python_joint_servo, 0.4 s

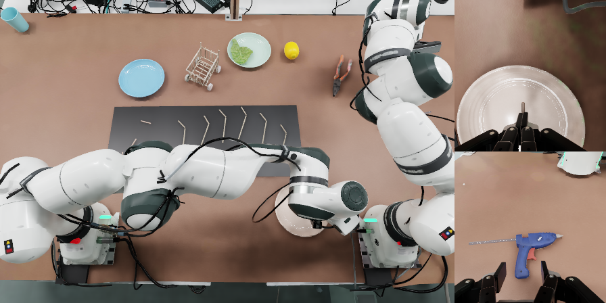R joints -144 -71 112 -78 35 76 133, 523 -650 103, -67 -15 -73, -22 97 1, 54. L joints -76 66 -25 -52 28 114 -3, 45 -260 45, 5 -1 -100, -99 9 -5, 3. Camera -105 33 1017, 36 0 -93, 1 -100 0
right.servo_j([-2.518, -1.247, 1.963, -1.358, 0.616, 1.322, 2.318])
right.gripper.move(0.054)
left.servo_j([-1.330, 1.158, -0.436, -0.914, 0.483, 1.984, -0.057])
left.gripper.move(0.003)

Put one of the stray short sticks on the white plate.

right.servo_j([-2.534, -1.269, 1.961, -1.345, 0.636, 1.337, 2.322])
left.servo_j([-1.332, 1.168, -0.431, -0.891, 0.498, 1.971, -0.020])
left.gripper.move(0.000)
